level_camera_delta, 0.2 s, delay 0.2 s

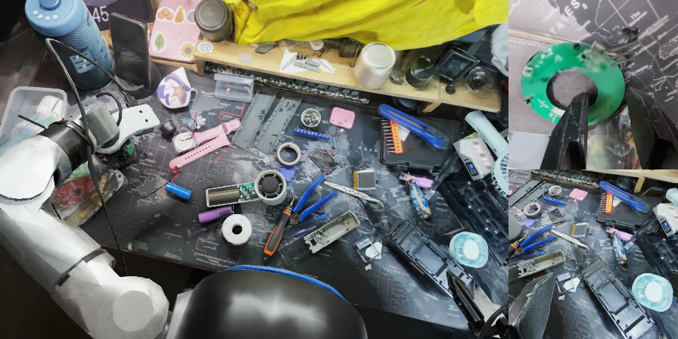R 311 534 3, -17 57 80, 98 6 17, 82. L -261 700 223, -9 100 0, 56 5 -83, 25. Camera 737, 0 96 26, 100 0 0

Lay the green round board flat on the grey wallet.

R500500500 L501502501500500499475
